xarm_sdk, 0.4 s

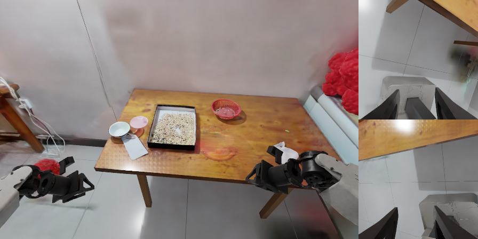R 464 -202 161, 29 41 -86, -22 -85 -48, 41. L 465 392 98, 29 -41 -87, 22 -85 47, 40. Base. Camera 155 60 729, 74 -1 -67, -1 -100 1
right.set_servo_cartesian([464.4, -202.1, 161.0, -151.0, -9.1, -19.8])
right.set_gripper_position(386)
left.set_servo_cartesian([465.0, 392.2, 98.4, 151.3, -8.9, 19.2])
left.set_gripper_position(378)
base.move(0.0, 0.0, 0.0)

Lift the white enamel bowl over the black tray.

right.set_servo_cartesian([464.6, -202.1, 161.2, -151.0, -9.1, -19.8])
right.set_gripper_position(381)
left.set_servo_cartesian([465.0, 392.2, 98.5, 151.3, -8.9, 19.1])
left.set_gripper_position(376)
base.move(19.6, 4.7, 0.0)
